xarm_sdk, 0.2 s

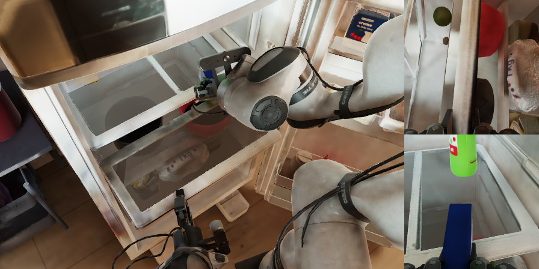R 502 -237 59, 81 1 -59, 2 -100 1, 23. L 287 -75 -124, 96 -17 -22, -24 -12 -96, 24. Camera -104 8 808, 51 -18 -84, -34 -94 0
right.set_servo_cartesian([502.1, -237.0, 59.1, 179.5, -53.9, 1.5])
right.set_gripper_position(221)
left.set_servo_cartesian([286.8, -75.3, -123.6, -103.0, -8.8, -98.0])
left.set_gripper_position(228)

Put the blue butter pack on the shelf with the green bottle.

right.set_servo_cartesian([558.3, -243.2, 70.1, 177.9, -54.7, -0.9])
right.set_gripper_position(86)
left.set_servo_cartesian([285.1, -73.3, -122.5, -103.0, -9.9, -97.8])
left.set_gripper_position(0)
